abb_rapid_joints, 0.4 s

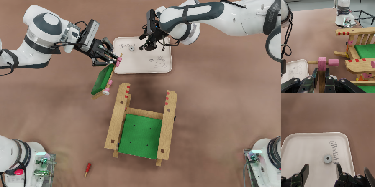R joints 11 50 32 -95 39 159 -95, 552 21 70, -1 69 -73, 100 2 0, 56. L joints -13 1 -17 -137 -75 123 131, 359 122 237, -25 -80 -55, -95 30 -1, 14. Camera -82 7 1034, 35 2 -94, -1 -100 -2
T_ROB_R: MoveAbsJ [11.3,49.8,32.5,-95.0,38.5,158.9,-95.3], vmax, fine, tool0;
T_ROB_R: g_MoveTo 56.2;
T_ROB_L: MoveAbsJ [-12.9,0.7,-16.9,-137.0,-74.6,123.1,131.2], vmax, fine, tool0;
T_ROB_L: g_MoveTo 14.2;

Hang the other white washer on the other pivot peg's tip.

T_ROB_R: MoveAbsJ [12.2,54.5,33.0,-90.6,38.5,159.7,-96.1], vmax, fine, tool0;
T_ROB_R: g_MoveTo 56.3;
T_ROB_L: g_MoveTo 0.1;
